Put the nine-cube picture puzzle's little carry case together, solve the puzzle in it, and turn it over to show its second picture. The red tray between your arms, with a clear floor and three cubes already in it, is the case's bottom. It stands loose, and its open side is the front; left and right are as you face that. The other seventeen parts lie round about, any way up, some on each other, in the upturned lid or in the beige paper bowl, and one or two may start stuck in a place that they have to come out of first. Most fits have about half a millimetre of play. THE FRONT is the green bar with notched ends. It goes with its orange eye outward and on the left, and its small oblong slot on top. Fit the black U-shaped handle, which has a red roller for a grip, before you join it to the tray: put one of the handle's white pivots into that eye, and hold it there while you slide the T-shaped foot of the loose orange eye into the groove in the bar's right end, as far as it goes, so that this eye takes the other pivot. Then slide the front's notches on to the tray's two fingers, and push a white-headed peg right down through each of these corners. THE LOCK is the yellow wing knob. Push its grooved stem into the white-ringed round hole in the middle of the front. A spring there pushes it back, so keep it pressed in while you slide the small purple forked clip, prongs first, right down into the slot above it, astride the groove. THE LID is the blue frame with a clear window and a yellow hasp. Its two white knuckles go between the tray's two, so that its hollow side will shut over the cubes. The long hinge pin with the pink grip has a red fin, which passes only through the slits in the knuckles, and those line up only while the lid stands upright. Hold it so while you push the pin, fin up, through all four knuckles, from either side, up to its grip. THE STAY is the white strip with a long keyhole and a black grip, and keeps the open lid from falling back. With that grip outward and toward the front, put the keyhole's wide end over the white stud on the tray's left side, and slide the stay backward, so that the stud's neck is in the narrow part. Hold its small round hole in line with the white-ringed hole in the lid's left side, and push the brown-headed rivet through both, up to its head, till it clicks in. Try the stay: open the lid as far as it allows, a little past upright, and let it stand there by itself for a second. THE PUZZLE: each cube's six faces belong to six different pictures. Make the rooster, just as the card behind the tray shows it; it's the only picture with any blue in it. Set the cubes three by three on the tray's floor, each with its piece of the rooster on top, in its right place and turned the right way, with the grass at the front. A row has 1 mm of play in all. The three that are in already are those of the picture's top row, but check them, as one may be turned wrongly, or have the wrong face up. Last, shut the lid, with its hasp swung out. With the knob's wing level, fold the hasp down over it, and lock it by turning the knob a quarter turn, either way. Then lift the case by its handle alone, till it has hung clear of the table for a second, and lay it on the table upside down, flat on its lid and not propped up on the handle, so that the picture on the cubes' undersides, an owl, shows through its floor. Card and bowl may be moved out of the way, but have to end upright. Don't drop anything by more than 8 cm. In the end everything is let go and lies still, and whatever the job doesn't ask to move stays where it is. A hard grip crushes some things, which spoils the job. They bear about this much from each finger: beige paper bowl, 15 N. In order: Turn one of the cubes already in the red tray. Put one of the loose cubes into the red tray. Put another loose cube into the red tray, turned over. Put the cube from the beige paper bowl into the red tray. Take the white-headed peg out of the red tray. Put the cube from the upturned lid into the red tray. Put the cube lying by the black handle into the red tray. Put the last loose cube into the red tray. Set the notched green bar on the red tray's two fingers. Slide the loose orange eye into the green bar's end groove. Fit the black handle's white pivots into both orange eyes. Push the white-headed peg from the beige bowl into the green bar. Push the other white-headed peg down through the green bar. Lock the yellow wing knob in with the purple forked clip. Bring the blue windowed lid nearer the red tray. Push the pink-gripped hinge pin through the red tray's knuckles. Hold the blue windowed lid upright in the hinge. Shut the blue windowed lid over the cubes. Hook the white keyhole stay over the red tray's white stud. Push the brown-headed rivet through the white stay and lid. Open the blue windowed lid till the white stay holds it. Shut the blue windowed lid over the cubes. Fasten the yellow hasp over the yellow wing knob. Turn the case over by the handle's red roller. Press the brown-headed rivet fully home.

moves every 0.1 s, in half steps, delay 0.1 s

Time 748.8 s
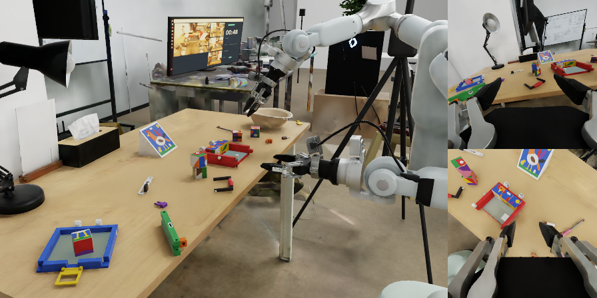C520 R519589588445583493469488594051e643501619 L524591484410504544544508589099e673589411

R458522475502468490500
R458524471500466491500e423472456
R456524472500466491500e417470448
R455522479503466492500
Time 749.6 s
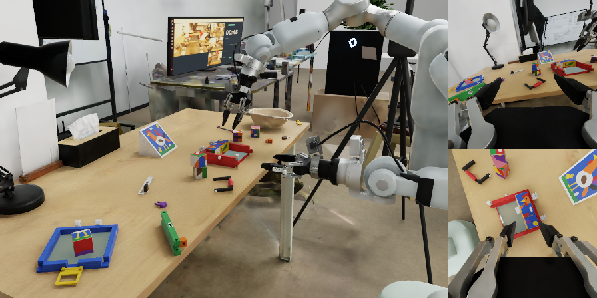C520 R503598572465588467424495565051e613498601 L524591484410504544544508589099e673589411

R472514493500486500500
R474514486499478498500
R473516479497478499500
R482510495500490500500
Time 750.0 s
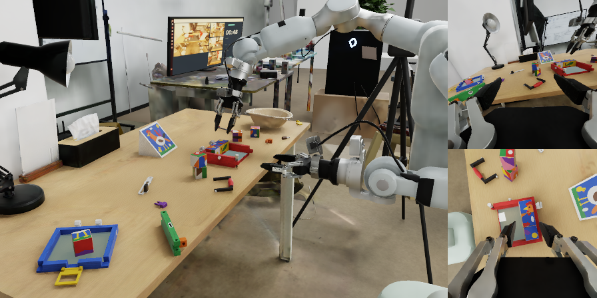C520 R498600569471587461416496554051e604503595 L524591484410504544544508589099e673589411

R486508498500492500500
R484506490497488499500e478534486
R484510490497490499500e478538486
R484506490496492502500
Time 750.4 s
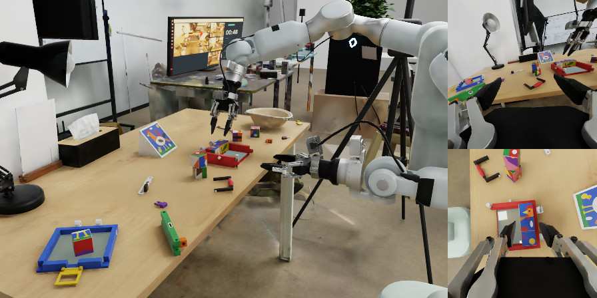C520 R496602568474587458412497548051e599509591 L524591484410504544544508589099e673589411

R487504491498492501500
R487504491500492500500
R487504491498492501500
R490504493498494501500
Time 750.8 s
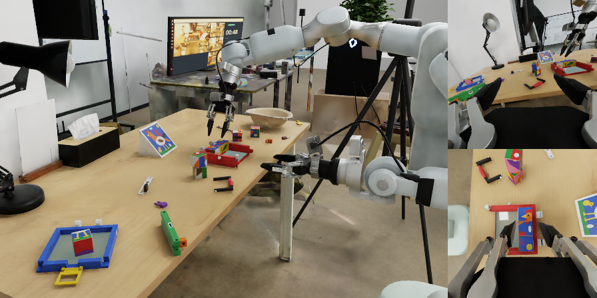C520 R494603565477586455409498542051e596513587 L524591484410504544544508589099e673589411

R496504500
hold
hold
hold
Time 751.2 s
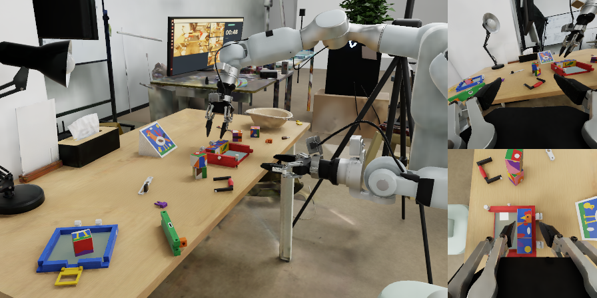C520 R493603565477586455409498541051e595516587 L524591484410504544544508589099e673589411

R501502502487500506500
R503506505473500513500
R507514519466502513500
R506512517466502513500
R502508510482502508500
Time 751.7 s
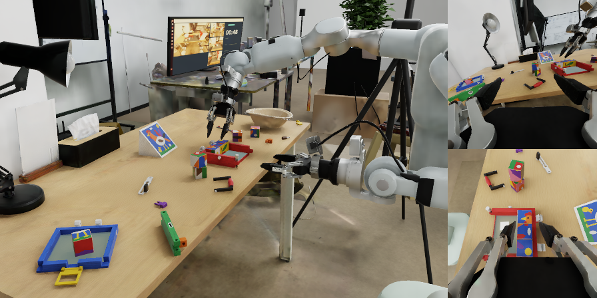C520 R494604566470572437409497541051e598522591 L524591484410504544544508589099e673589411

R502504508
R497496499
hold
hold
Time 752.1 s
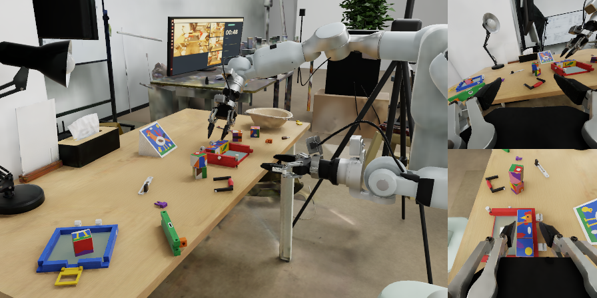C520 R494605567469570436409497542051e599525593 L524591484410504544544508589099e673589411

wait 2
R496516478
R491532456
R493536452
R494530463
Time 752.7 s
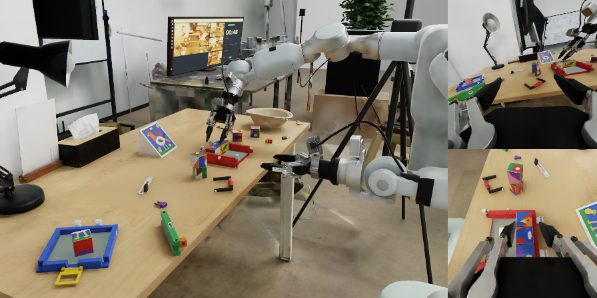C520 R492609561469570436409497542051e598526591 L524591484410504544544508589099e673589411

R494516487500498500476
R498506496500500500476
R498500501500500500483
R501500502500500500490
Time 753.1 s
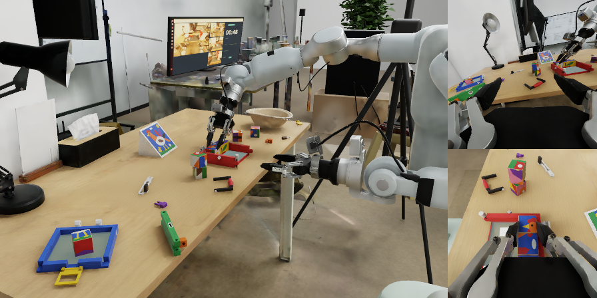C520 R492611559469570436409497541037e596528590 L524591484410504544544508589099e673589411

R498500501500500500490
R500500500500500500490
R500476500
R500452500
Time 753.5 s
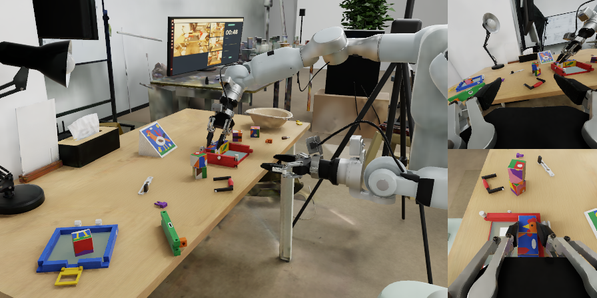C520 R492610559470570436409498541037e597527590 L524591484410504544544508589099e673589411

R497436503
R498436501
R500448500503514497490e531460534
R501456502506526493490e543452546
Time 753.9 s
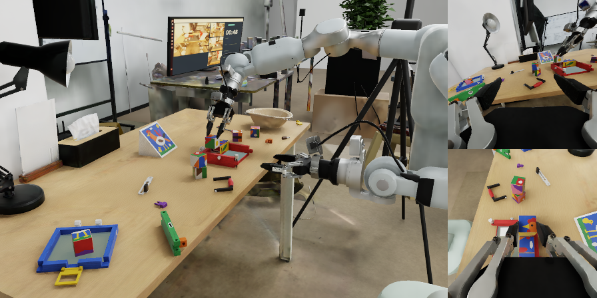C520 R491600560467572439411498546037e600519593 L524591484410504544544508589099e673589411

R505466491506530493490
R505478487507530492490
R510488489505530491490
R507492492505532491490
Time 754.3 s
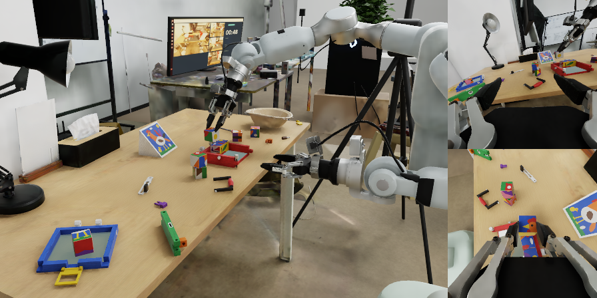C520 R491595560458577452425500566037e607511600 L524591484410504544544508589099e673589411

R506494495506534493490
R505492491505532496490
R506494493503532497490
R504498494504534498490
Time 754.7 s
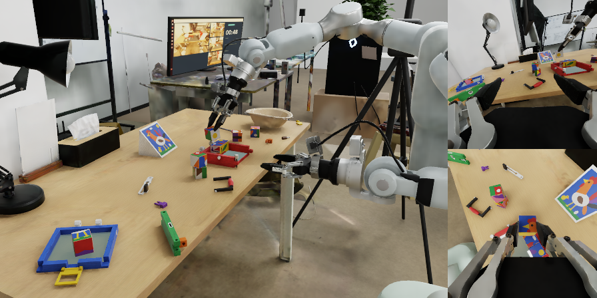C520 R490594560450580468445499583037e611508604 L524591484410504544544508589099e673589411

R505500491504534498490e506478499
R507502490504534498490e498472492
R505504497506532499490
R506506493503532501490
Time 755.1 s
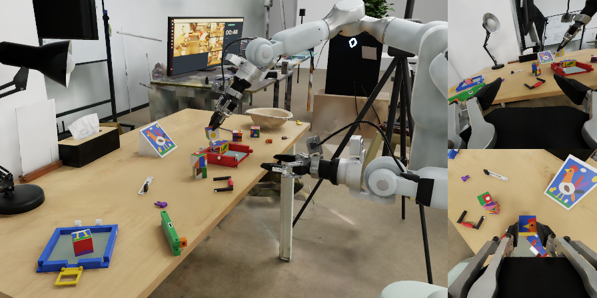C520 R490594561444581485469497595037e612505604 L524591484410504544544508589099e673589411

R504508489501534502490
R504508489502534504490e485480481
R503510488501532506490e480476476
R503510497504532505490
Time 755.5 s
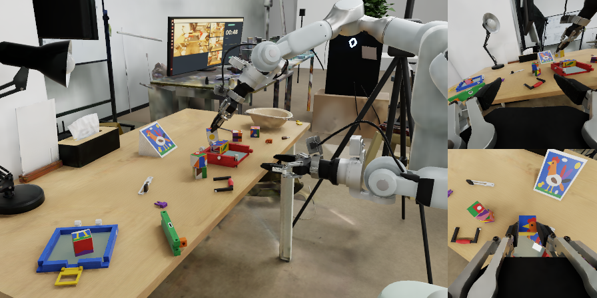C520 R490595559439579501495496600037e610505602 L524591484410504544544508589099e673589411

R504514500503534505490
R503514492500534509490
R505518491500530509490
R502520490500528509490
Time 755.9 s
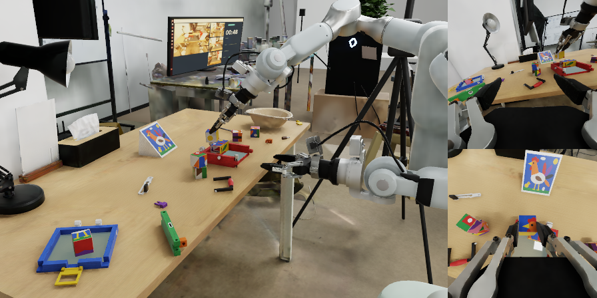C520 R490597561436575518521495598037e606507598 L524591484410504544544508589099e673589411

R502514490500520504490e482532490
R502514490500516504490e485534491
R498514496500522509490
R500518496500520509490
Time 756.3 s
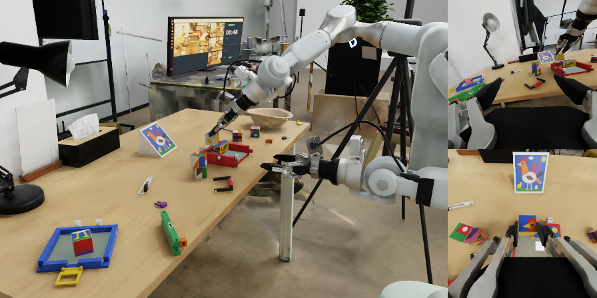C520 R490600560436571529538496593037e603512596 L524591484410504544544508589099e673589411

R501510493500510504490
hold
hold
hold
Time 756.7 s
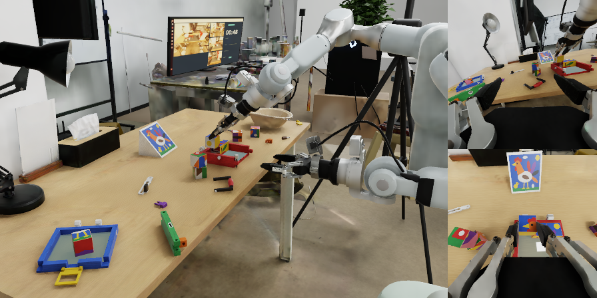C520 R490601560436570532542497591037e601514594 L524591484410504544544508589099e673589411

hold
R498498496
R499496494
R501494493
R503494492
R501508493
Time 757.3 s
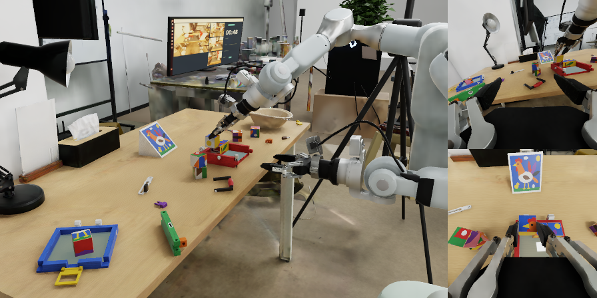C520 R490600559436570532542497591037e600515594 L524591484410504544544508589099e673589411

R502520495e500528504
R502520499e501532506
R505514506
R504504514
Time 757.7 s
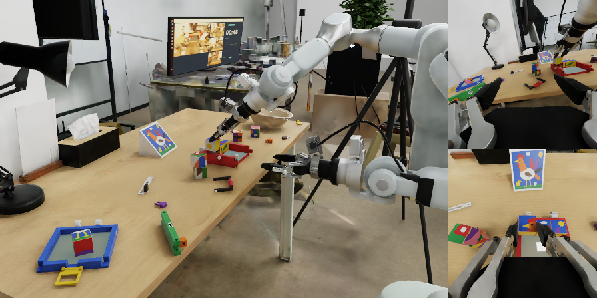C520 R490603558436570531541497591037e600517594 L524591484410504544544508589099e673589411

R503508512
R502516504
R503514503
R502512504
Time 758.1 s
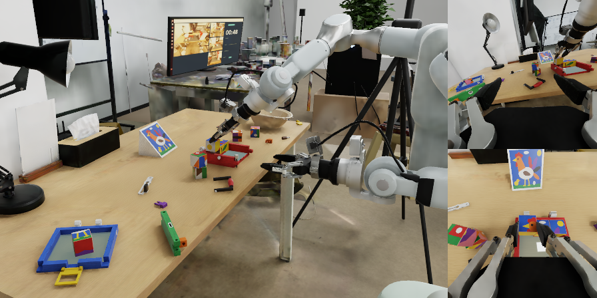C520 R491605559436570532542497591037e601519595 L524591484410504544544508589099e673589411

R501514502e502522504
R501512502e503524505
R503510501
hold
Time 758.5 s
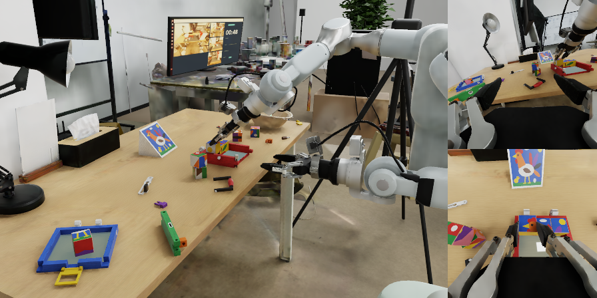C520 R491606558436570532542497591037e601522595 L524591484410504544544508589099e673589411

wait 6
R501506502
R500510500
R500510500
R502506499
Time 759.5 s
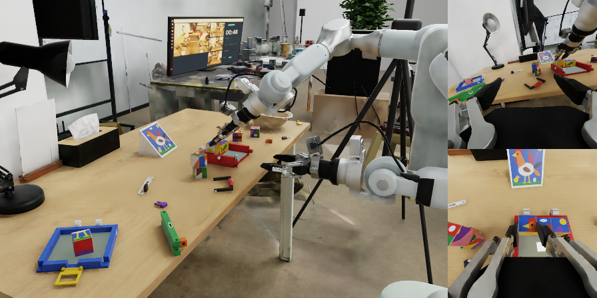C520 R490607559436570531542497591037e601522595 L524591484410504544544508589099e673589411

hold
hold
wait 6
R498500501 L478508519502504499465
R495500503 L456516538504506498465
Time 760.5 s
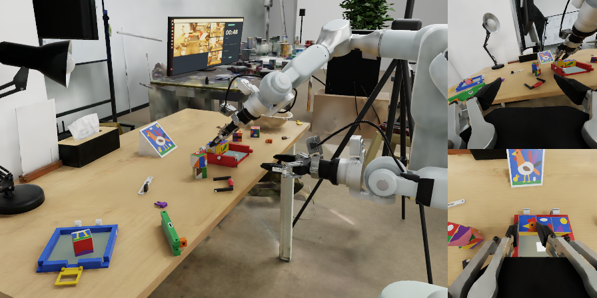C520 R491608559436570532542497591037e601522595 L523592485411504545545507589090e670591410

R493500503 L449518543504508500474e410544473
R495498503498500501514 L450520545504508500492e400536460
R498498501498500501510 L449524548502510499500
R499498503500502500507 L451522547502508499500
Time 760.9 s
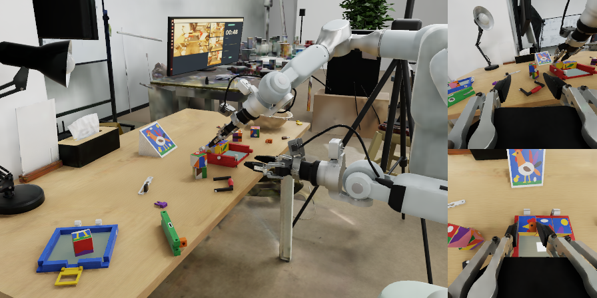C520 R490608559436570531541497591046e601522595 L512595494413503550550504586065e654598407

R508478503 L449522543503508501500e415526493
R513458500e517496518 L448524546504510498500e408522487
R514448502e522496523 L449522543502508499500
R525466526496498500500 L452520544502508499500
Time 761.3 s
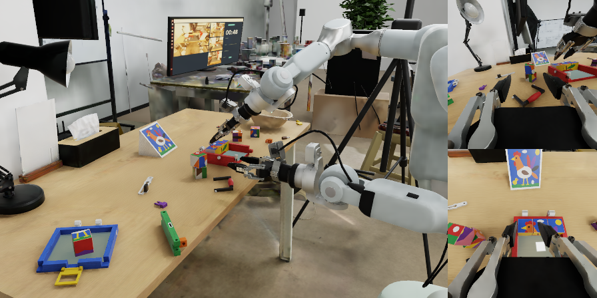C520 R492602560436570532542497590046e604521598 L502599502416502555555502584065e638604408

R537480547 L450522545504508498500e429516513
R543482564497500499500 L448520544504508498500e424512513
R541484556497496497500 L447522542502508499500
R543486560e567504551 L449522543503508501500
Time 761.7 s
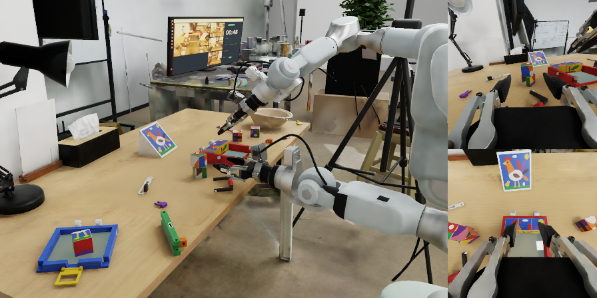C520 R500599570437572529540499592046e613520607 L492603511420501560560500580065e625607412

R544486561497500499500e568508548 L449522543504508498500
R528492531 L470516527
R524490533497498499500 L488506508e475496494
R532486545 L499504503e484494485
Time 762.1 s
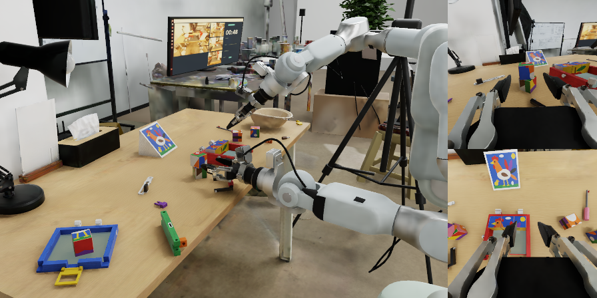C520 R507597578437573527539500592046e625520614 L486606517422501562562497578064e617608416

R542482567497500499500
R525490535
R526490537e547508520
R536490545497498499500e562512524
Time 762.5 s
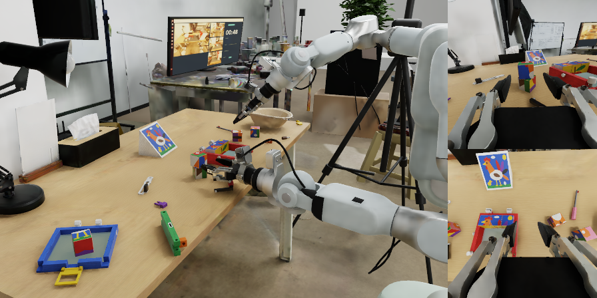C520 R512595587438574526539500592046e634519619 L485606517422501563563498578064e616608414

R544488563495500498500
R523490536 Le491496489
R523486536 Le490494487
R532484545497496499500
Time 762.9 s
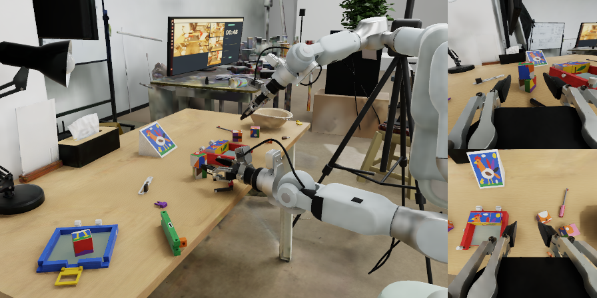C520 R520594596438575523537502593046e646520623 L485606517422501563562498578064e615607414

R539484561
R525488539
R521492528497500499500
R519492527
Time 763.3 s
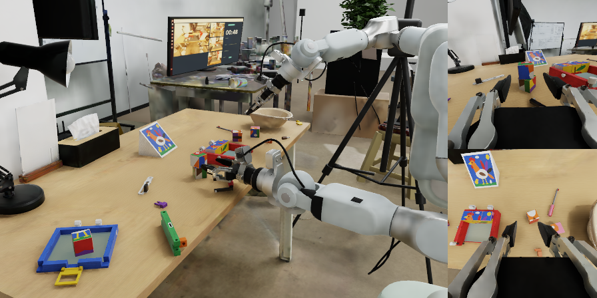C520 R525592605439576521536503593046e655519625 L485606517422501563563498578064e615607413

R520492535
R516494526
R514494520
R509494516498498501500
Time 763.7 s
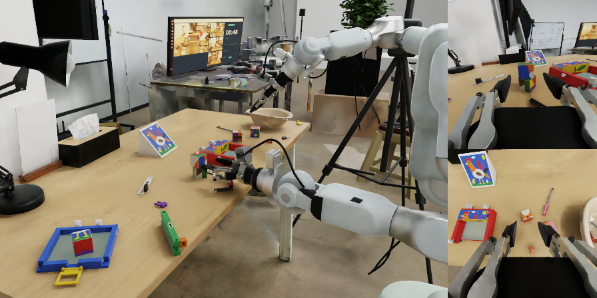C520 R529591610439576521537503593046e659519625 L485606517422501563563498578064e615607413

R509496516
R511496519
R509496516
R509496516e509484500
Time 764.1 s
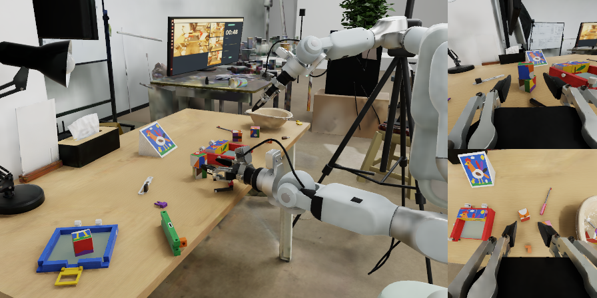C520 R531590612439576520536504593046e663519625 L485606517422501563563498578064e615607413

R507496510e504484500
R503496507
hold
hold
